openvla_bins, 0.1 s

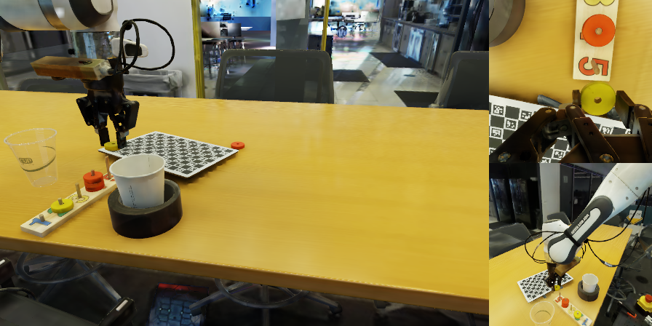R -279 -45 698, -1 92 38, -94 -13 31, 37. Camera 349, -1 -90 -44

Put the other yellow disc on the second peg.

125 133 119 129 127 128 1
